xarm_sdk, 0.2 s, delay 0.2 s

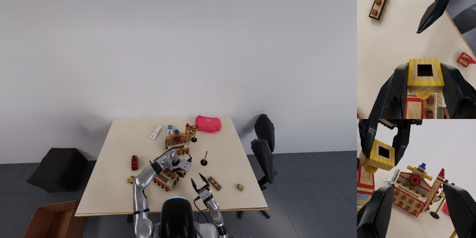R 264 -109 188, 79 55 28, 40 -80 45, 51. L 278 -39 200, -25 -47 -85, -87 50 -3, 31. Camera -61 -8 1004, 70 1 -72, 2 -100 1
right.set_servo_cartesian([264.0, -108.8, 187.7, 58.1, -58.3, 152.9])
right.set_gripper_position(525)
left.set_servo_cartesian([278.2, -39.4, 200.2, -178.3, -32.0, -120.9])
left.set_gripper_position(320)

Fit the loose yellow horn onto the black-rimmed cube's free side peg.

right.set_servo_cartesian([226.9, -58.1, 168.8, 52.7, -52.1, 169.4])
right.set_gripper_position(535)
left.set_servo_cartesian([274.3, -34.1, 218.2, -181.5, -43.8, -112.2])
left.set_gripper_position(0)
